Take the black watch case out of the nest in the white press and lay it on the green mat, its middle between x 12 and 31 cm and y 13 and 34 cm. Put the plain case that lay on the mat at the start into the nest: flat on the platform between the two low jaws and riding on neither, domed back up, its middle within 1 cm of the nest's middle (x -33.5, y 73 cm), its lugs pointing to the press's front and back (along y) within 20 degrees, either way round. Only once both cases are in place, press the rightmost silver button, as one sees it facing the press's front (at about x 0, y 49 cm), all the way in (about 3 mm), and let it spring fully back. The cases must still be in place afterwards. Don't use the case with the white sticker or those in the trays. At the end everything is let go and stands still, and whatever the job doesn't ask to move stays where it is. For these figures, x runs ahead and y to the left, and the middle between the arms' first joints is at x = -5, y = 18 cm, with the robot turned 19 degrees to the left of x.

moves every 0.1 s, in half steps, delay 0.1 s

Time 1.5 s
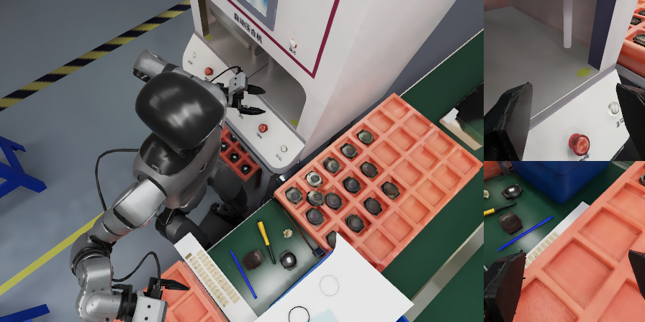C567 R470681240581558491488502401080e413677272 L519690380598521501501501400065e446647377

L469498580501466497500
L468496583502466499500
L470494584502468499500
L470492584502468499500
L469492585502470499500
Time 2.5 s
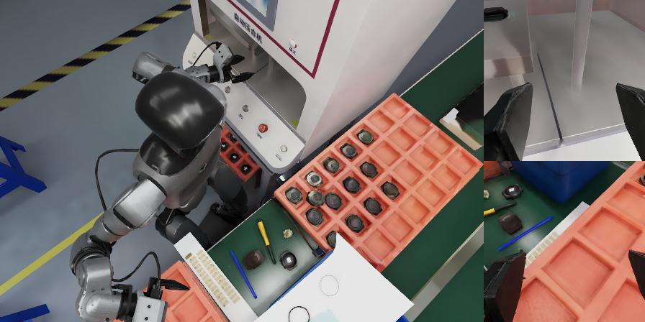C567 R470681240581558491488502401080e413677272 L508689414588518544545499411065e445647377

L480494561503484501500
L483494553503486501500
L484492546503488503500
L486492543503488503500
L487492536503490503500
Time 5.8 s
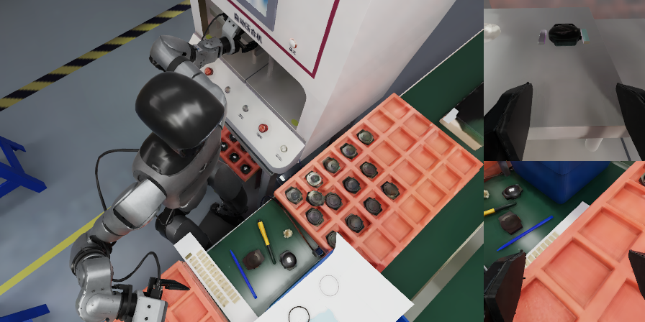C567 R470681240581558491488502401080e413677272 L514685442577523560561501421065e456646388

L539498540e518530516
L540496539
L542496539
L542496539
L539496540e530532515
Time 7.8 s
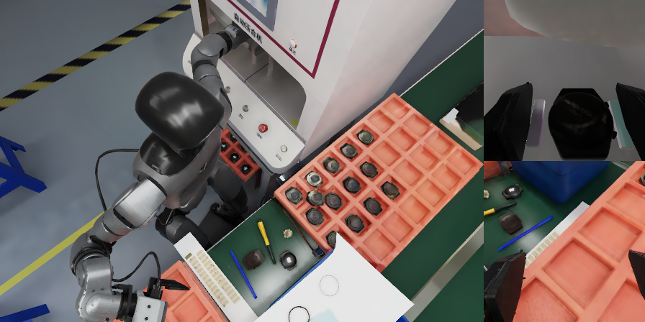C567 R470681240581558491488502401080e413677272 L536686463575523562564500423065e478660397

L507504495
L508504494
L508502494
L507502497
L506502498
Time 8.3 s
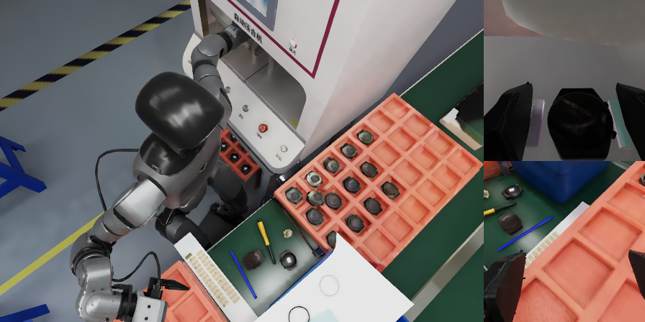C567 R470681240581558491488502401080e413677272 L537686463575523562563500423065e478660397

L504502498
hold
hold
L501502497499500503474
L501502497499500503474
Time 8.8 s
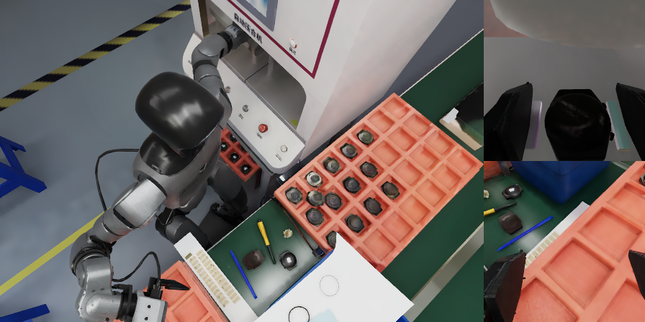C567 R470681240581558491488502401080e413677272 L537686463575523562563500423059e478661397

L503502497498502501486
L500502500498500501494
L500502500498500501494
L502502499498500501494
L491498493501500497504
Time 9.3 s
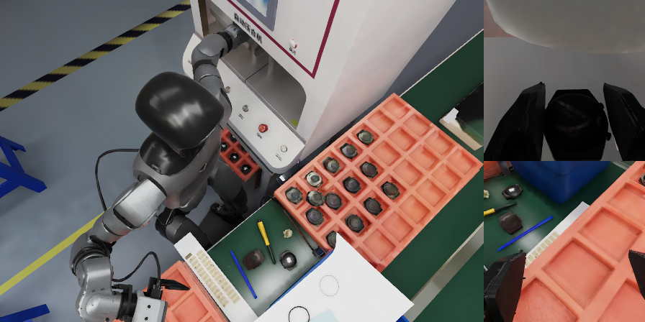C567 R470681240581558491488502401080e413677272 L537686463575523561563501422044e478660397

L483494485502500495500
L465492474504500494500
L454490467
L446492455
L444492450
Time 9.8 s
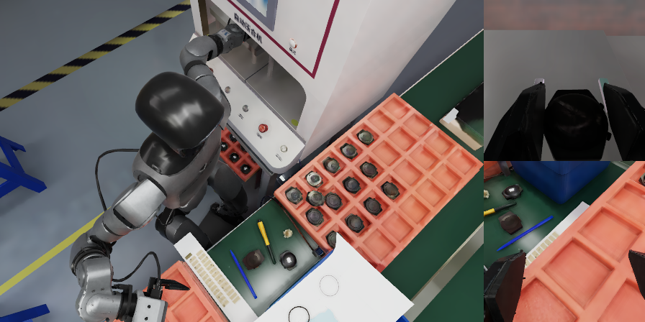C567 R470681240581558491488502401080e413677272 L531686458576522561562500422045e469659395

L444490445504502498500
L454490437504508498500
L460490430504510498500
L465490428504512498500
L472490423504514498500
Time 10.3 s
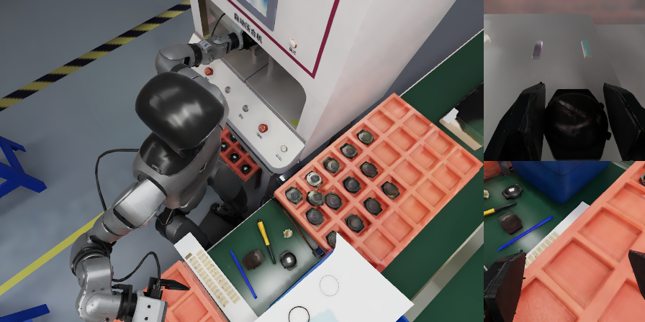C567 R470681240581558491488502401080e413677272 L519686444578522559560500420044e454655387

L477490419503516497500
L479490420503518497500
L487492417504522498500
L492494414506524498500
L495492415506524498500
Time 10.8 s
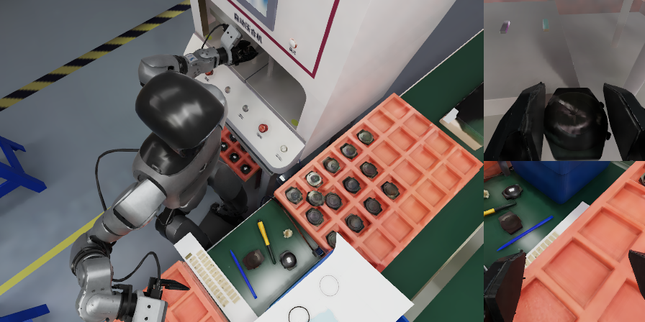C567 R470681240581558491488502401080e413677272 L513687429584523550551499414044e446652378

L502492417506526498500
L508494416506530498500
L513498417504530498500
L515500418504530498500
L517502417504532498500
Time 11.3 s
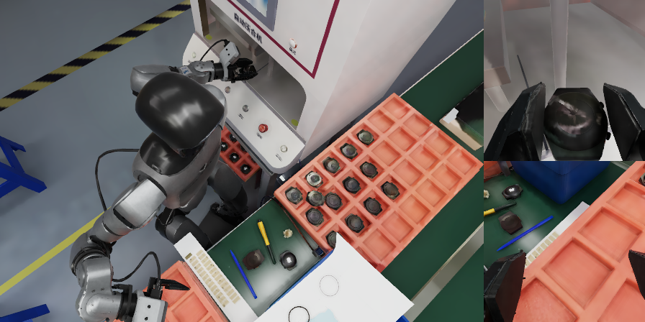C567 R470681240581558491488502401080e413677272 L513689408593524529530499405044e442652371

L518502423504530498500
L518502423503530497500
L520502420503532497500
L519502422503530497500
L520502420503532497500
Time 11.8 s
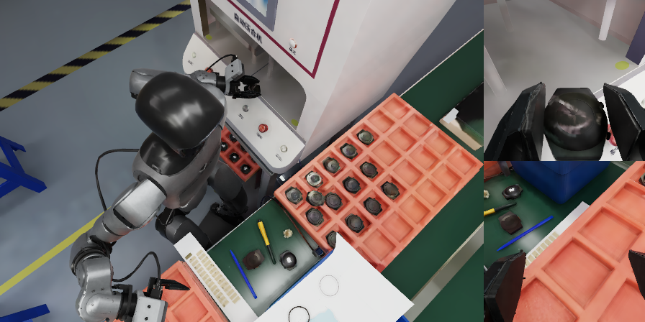C567 R470681240581558491488502401080e413677272 L517692391597525507507499400044e441653370

L521502415501534497500
L519500421501532497500
L516500419501532497500
L517500417501532497500
L519498412499536498500
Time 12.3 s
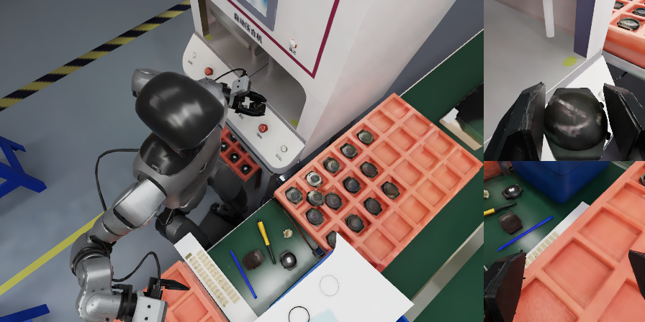C567 R470681240581558491488502401080e413677272 L520694374595527483482500402044e442654372

L519496412499538498500
L517494412499538498500
L517494412499538498500
L515492411499538498500
L515490411499540498500
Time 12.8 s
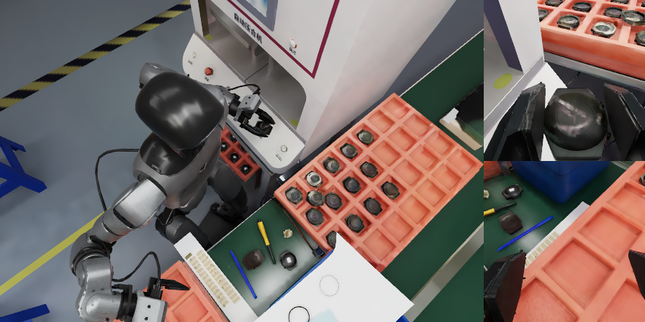C567 R470681240581558491488502401080e413677272 L524696356584529455453500412044e447657379

L510490411499540498500
L508488412499542498500
L503490419500542500500e567512552
L499490425500542500500e576508551
L492492430499540503500
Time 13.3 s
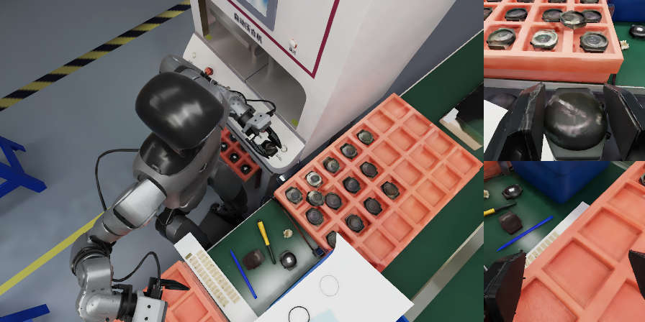C567 R470681240581558491488502401080e413677272 L525697338563533430425502434044e459662389

L488490436497538503500
L480494441499540503500
L475494445501542502500
L468496450502544504500e572494517
L464498455502544504500e575488512
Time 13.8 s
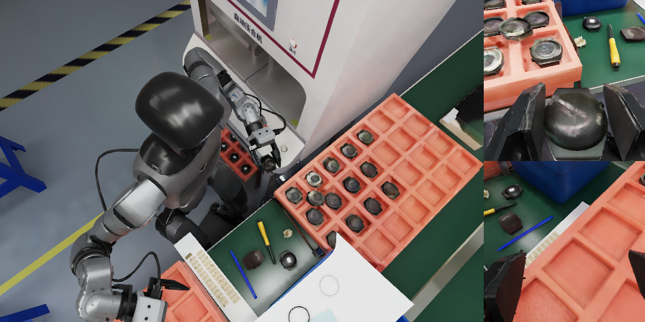C567 R470681240581558491488502401080e413677272 L521699326536539415408502462044e475663396

L462498457502542504500
L464496456501540502500
L462500457503542503500
L461502458503542503500
L461504458504542505500
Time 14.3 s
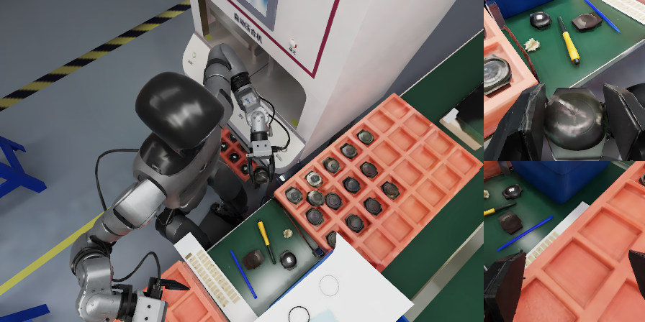C567 R470681240581558491488502401080e413677272 L514700318504546411400503496044e492662397

L461506458504542505500e588496472
L462510457506542504500e587502465
L463512459507542506500
L465516458507540506500
L461522460509542507500
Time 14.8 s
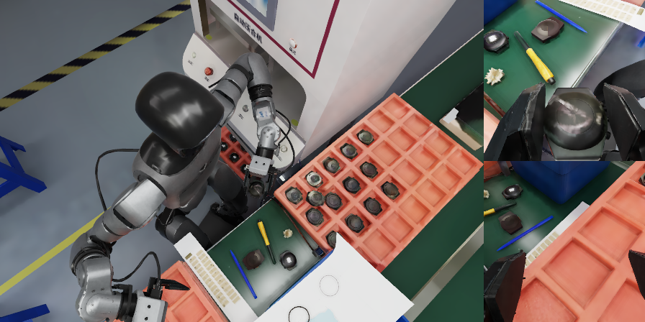C567 R470681240581558491488502401080e413677272 L509702308476551417405504530044e510665389

L464528461512544503500
L468528461513546499500
L473528461512546497500
L475526461510546493500
L479522461508544492500
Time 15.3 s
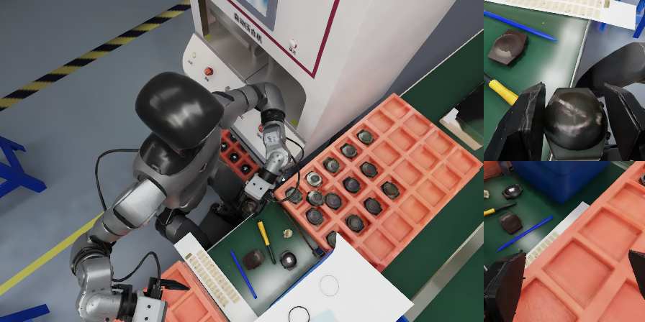C567 R470681240581558491488502401080e413677272 L503706300452555432418499557044e521677376

L483518466505540491500
L489512470501532493500
L491504473500528494500
L492498475495524493500
L494496474495520493500
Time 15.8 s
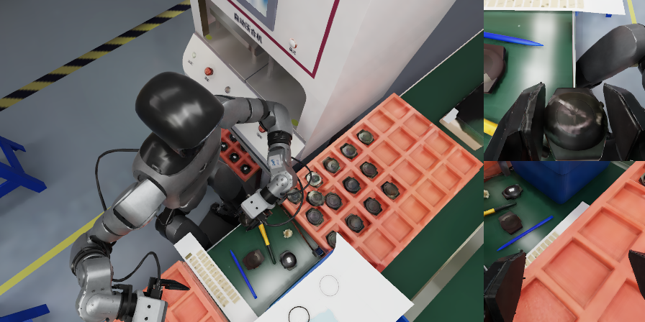C567 R470681240581558491488502401080e413677272 L500712293437561452437496577044e526681360

L494494474493520494500
L494490476493516494500
L495490478492516492500
L494490476492518492500
L495488478491514495500
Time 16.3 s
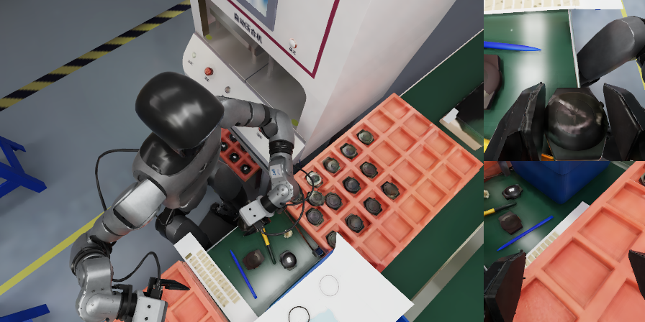C567 R470681240581558491488502401080e413677272 L499714291434563459444495583044e527681355

L497486484491510495500
L499484487490506496500
L498482486490506496500
L498482486490506496500
L498482486490506496500
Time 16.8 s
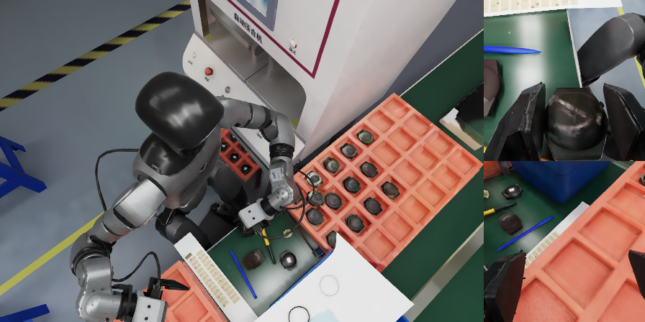C567 R470681240581558491488502401080e413677272 L499714290433564462447495585044e528681353

L498486490492504497500
L500490494
L498492496
L500496496
hold
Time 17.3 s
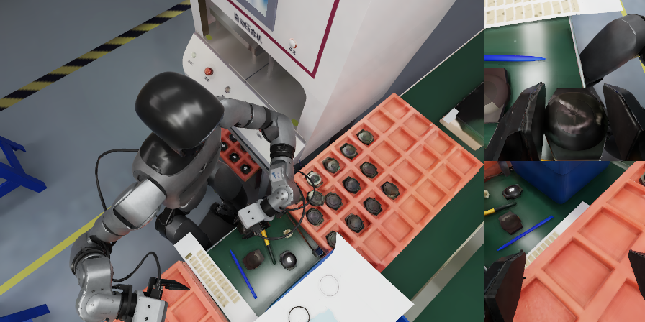C567 R470681240581558491488502401080e413677272 L498712289433563461449499586044e528681352

hold
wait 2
L497510497
L489520494
L490518496
L491522499
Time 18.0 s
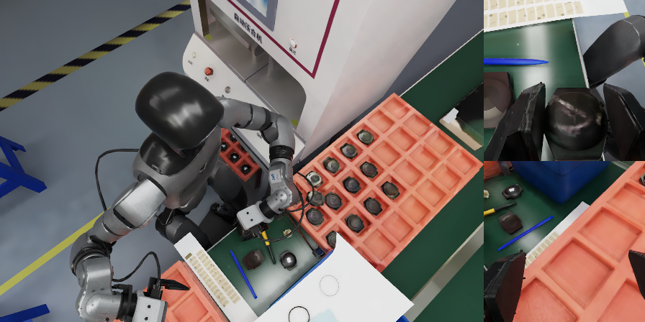C567 R470681240581558491488502401080e413677272 L498713288433563460449500586044e528681351

L491522499
L491524499
L492520501
L494518502
L494520502
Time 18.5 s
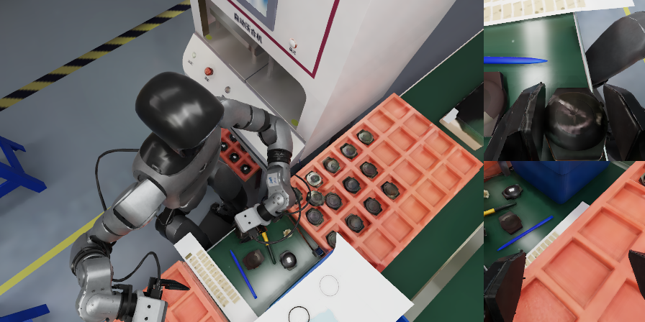C567 R470681240581558491488502401080e413677272 L497717287433563460449500586044e526683350

L494522502
L495518504
L495510504
L495506504
L495504504501502502515
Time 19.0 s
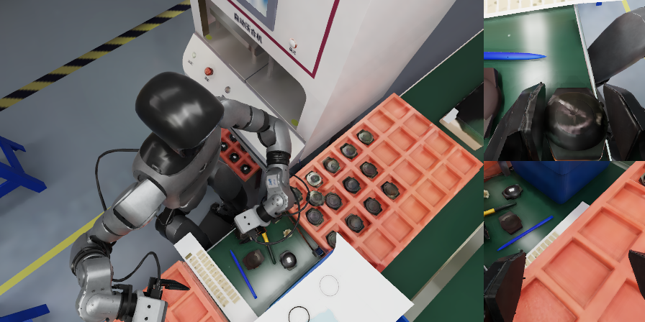C567 R470681240581558491488502401080e413677272 L496720287433563460449500586044e526684350

L495504504501502502515
L495504504503500501509
L495504504
L497502503
hold
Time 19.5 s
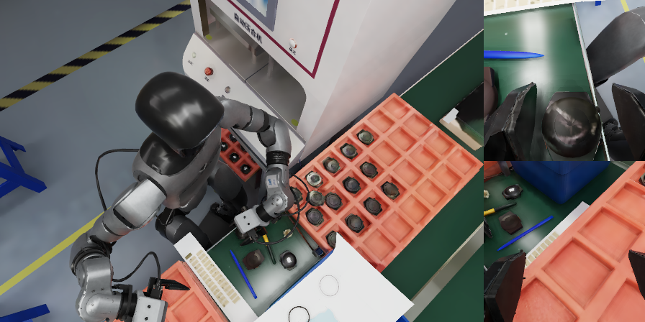C567 R470681240581558491488502401080e413677272 L496720287433563461449499586058e526684350

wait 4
L500490500
L500478500
L510466487500494500506
L520458474498488501506
L532470458499480503500
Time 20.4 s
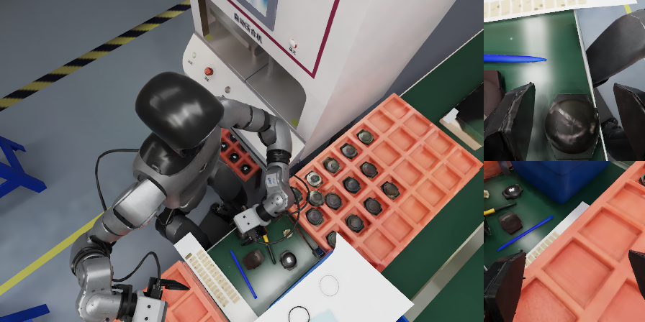C567 R470681240581558491488502401080e413677272 L497717286435564460447500585062e526683350

L535482450499476503500
L535492455501478502500
L535494464500480500500
L530494468500484500500
L526494469498486501500
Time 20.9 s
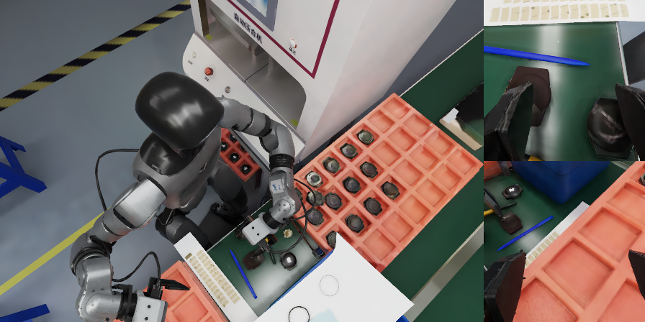C567 R470681240581558491488502401080e413677272 L503714278441564451436500577064e527682345

L524494475498486501500
L517494480498490501500
L516494482500490500500
L515494483500492500500
L515492483498492501500
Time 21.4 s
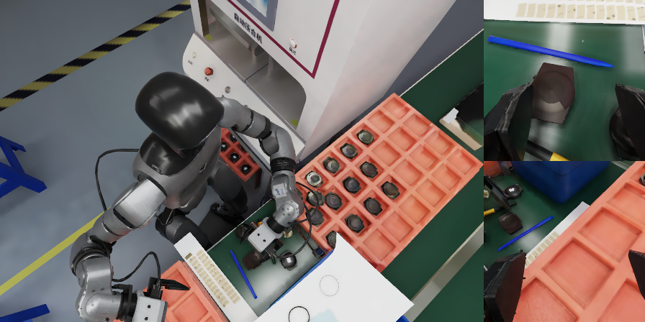C567 R470681240581558491488502401080e413677272 L506714274444564447431499572064e527682343

L516492480498492501500
L513492484498492501500
L511494489
L506494493
L505494496
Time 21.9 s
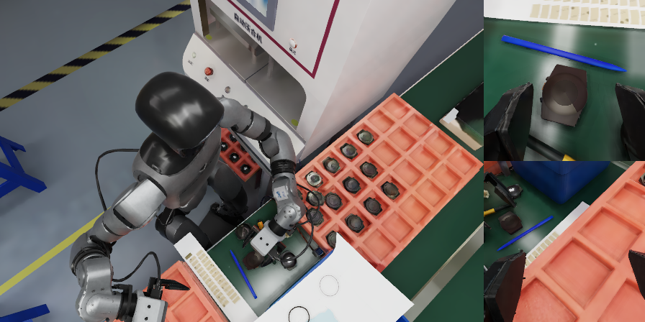C567 R470681240581558491488502401080e413677272 L508714271447564445428499569064e526682341

L502492495
L502492495
L503494497
L501496497
hold
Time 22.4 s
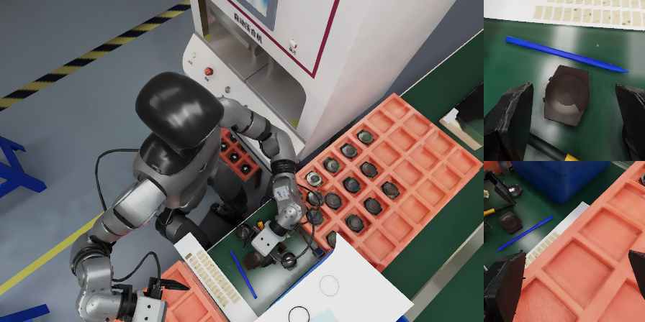C567 R470681240581558491488502401080e413677272 L508714271447564444427500569064e527682341

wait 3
L499508498
L498516494
L495526493
L496530495
L497530499
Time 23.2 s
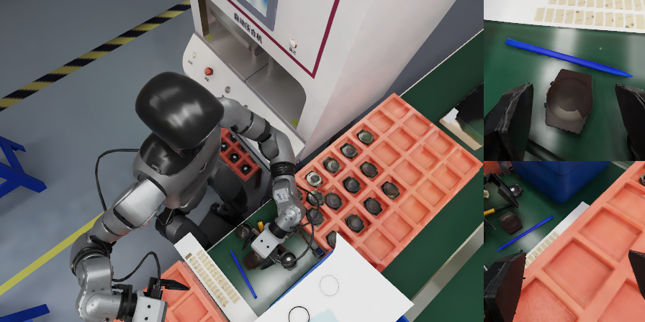C567 R470681240581558491488502401080e413677272 L508715269446563443427499568064e526682340

L499526498501502497500
L497524499
L497522499
L496522500
L496520502
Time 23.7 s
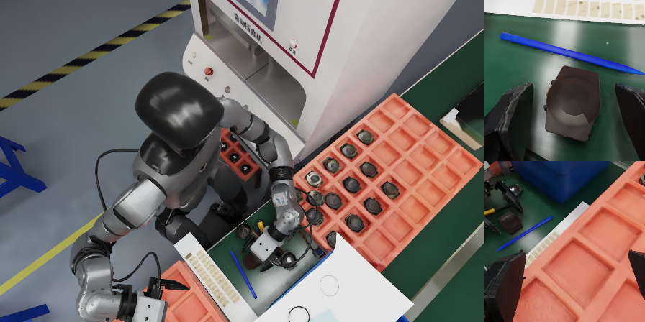C567 R470681240581558491488502401080e413677272 L507719268446563444427499569064e524684338

L498516501
L499510503
L497508503
L497506503
L497506503
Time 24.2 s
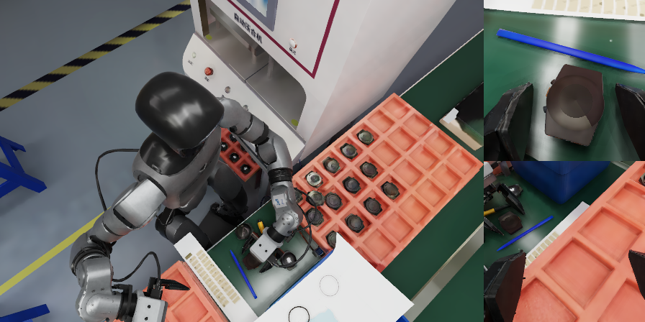C567 R470681240581558491488502401080e413677272 L507721268446563444427499568064e524684338

L497504503
hold
hold
hold
hold
